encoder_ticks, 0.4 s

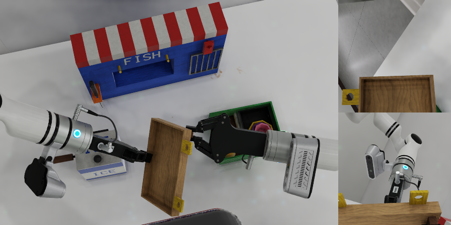R joints 27 83 15 73 32 56 170, 318 -13 246, 35 94 -1, 84 -31 45, 10. L joints -48 -83 -53 -52 56 -81 215, 307 75 177, -21 -73 -65, 55 46 -70, 3. Camera 99 70 1032, 32 -6 -95, -19 -98 0
2359,2997,2223,2876,2407,2680,3983,10,1502,1103,1447,1462,2685,1126,4499,3

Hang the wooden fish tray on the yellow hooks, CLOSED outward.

2359,2996,2221,2874,2407,2679,3985,0,1501,1103,1447,1464,2686,1125,4499,22
